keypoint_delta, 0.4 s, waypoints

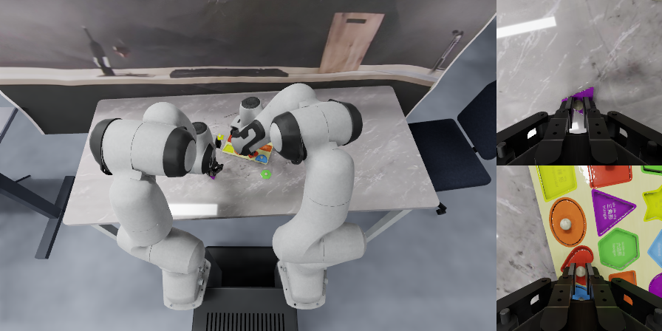R -7 1089 697, 1 100 1, 50 -1 87, 12. L -194 1095 588, 1 100 0, 98 -1 -19, 12. Camera 1121, -2 87 49, 100 2 0

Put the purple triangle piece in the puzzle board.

R499494501504499509492500488 L500500502489500502512500497
